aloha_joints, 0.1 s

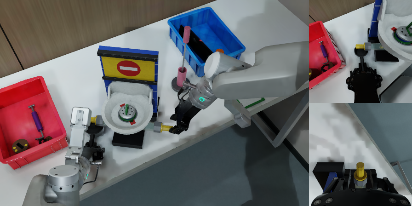R joints 86 20 -106 -71 -93 -48 -2, 513 -3 92, 22 31 -93, -82 57 0, 34. L joints -49 43 71 -68 -62 20 -5, 588 223 24, 63 -34 -69, -49 -87 -1, 14. Camera 151 252 830, 50 -26 -83, -46 -89 0
[-0.848, 0.743, 1.240, -1.181, -1.086, 0.351, -0.093, 0.19, 1.503, 0.341, -1.849, -1.244, -1.620, -0.846, -0.030, 0.48]

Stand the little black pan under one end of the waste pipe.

[-0.849, 0.738, 1.241, -1.182, -1.082, 0.352, -0.082, 0.37, 1.503, 0.341, -1.849, -1.244, -1.620, -0.846, -0.030, 0.47]
